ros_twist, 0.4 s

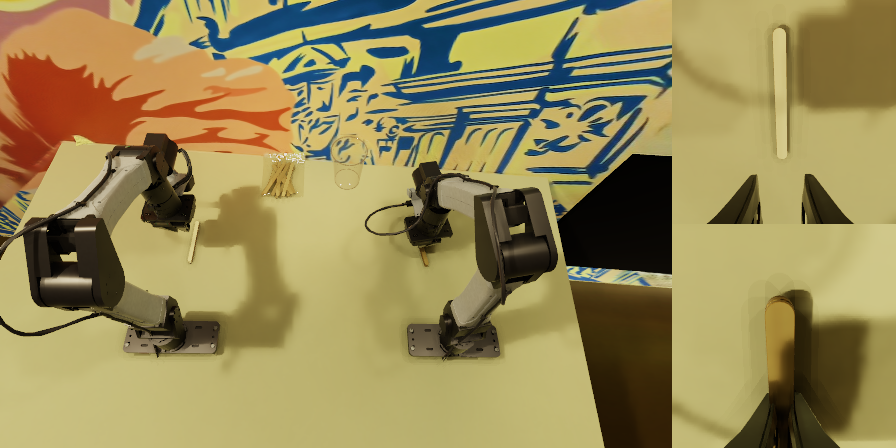R 245 -263 13, -2 0 -100, 18 -98 0, 9. L 234 312 101, -1 0 -100, 0 -100 0, 23. Camera -192 -32 925, 47 -2 -88, 1 -100 2

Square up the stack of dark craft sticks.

right_twist: {linear: {x: 0.006, y: 0.003, z: 0.006}, angular: {x: 0.00, y: -0.02, z: 0.00}}
right_gripper: {position: 0.024}
left_twist: {linear: {x: 0.000, y: 0.000, z: 0.000}, angular: {x: 0.00, y: 0.00, z: 0.00}}
left_gripper: {position: 0.024}
